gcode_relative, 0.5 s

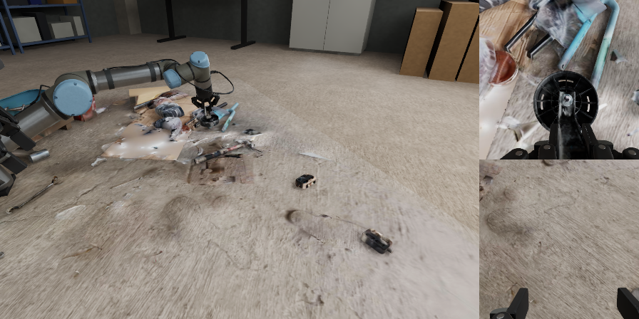R 378 -366 424, 48 0 -88, 3 -100 2, 88. L 930 400 180, 21 46 -86, 97 -22 12, 27. Camera 561 -932 688, 33 80 -50, 93 -38 0

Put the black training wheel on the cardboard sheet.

T2 G91 G1 X-0.4 Y0.6 Z-1.5 A-0.1 B0.2 C0.0 S0.0
